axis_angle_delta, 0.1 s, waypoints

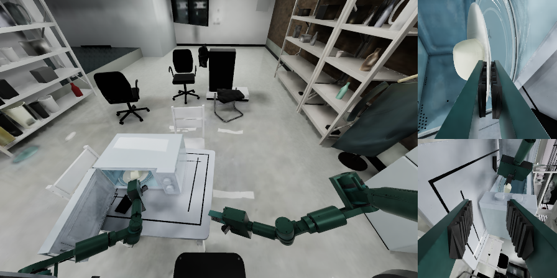R 295 -18 165, 35 86 -37, 15 34 93, 34. L 498 433 98, 84 41 -36, -34 -14 -93, 5. Base. Camera 60 -5 877, 73 1 -69, 1 -100 -1

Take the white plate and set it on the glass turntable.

right rotation: -0.37 0.10 -0.92 0.5
left position: 3.7 1.9 0.0; rotation: -0.42 -0.90 -0.11 2.4; gripper: 0.0
base: 0.0 0.0 -0.1
